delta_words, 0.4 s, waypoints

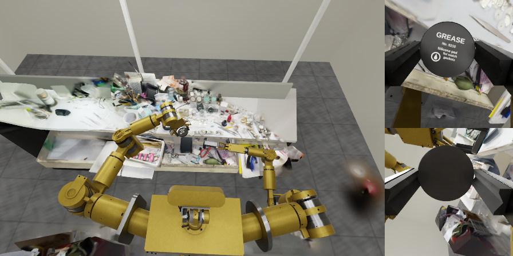R 81 1102 585, -98 2 20, 10 92 37, 67. L -62 1164 703, 17 96 20, 87 -24 42, 68. Camera 1414, 0 85 53, 100 0 0

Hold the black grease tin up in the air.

R right 1 tipaway 0 close 41 L right 4 down 20 away 14 tipaway 9 cw 5 tipleft 13 close 40
